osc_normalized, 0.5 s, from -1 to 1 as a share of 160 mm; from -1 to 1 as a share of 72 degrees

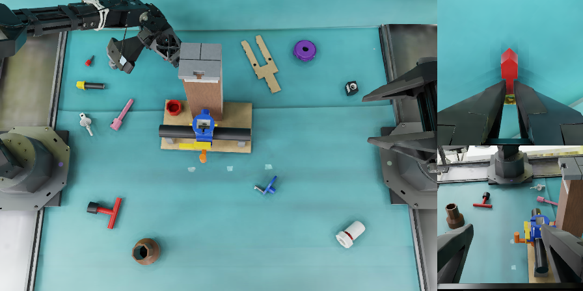R -1 -210 348, 1 98 -20, 100 -2 -6, 56. L 314 129 13, 15 -20 -97, 80 60 0, 5. Camera -158 -3 784, 26 2 -96, 0 -100 -2

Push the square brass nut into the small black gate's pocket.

[-0.153, 0.367, -0.095, -0.271, 0.403, -0.173, 0.25, -0.625, 0.217, 0.180, 0.180, -0.067, -0.389, 1.00]
